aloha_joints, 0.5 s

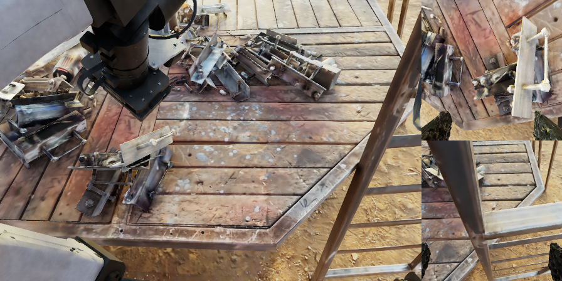R joints -18 50 64 -49 -16 -10, 272 -270 306, 83 2 -56, 1 -100 -2, 94. L joints -25 75 83 -84 -27 7, 251 202 251, 38 33 -86, -39 -79 -47, 65. Camera -94 5 561, 64 13 -76, 12 -99 -7
[-0.437, 1.310, 1.445, -1.465, -0.472, 0.128, 0.70, -0.323, 0.881, 1.120, -0.853, -0.282, -0.177, 1.00]

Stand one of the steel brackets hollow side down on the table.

[-0.742, 1.454, 1.247, -1.492, -0.781, -0.049, 0.69, -0.323, 0.881, 1.120, -0.853, -0.282, -0.177, 1.00]
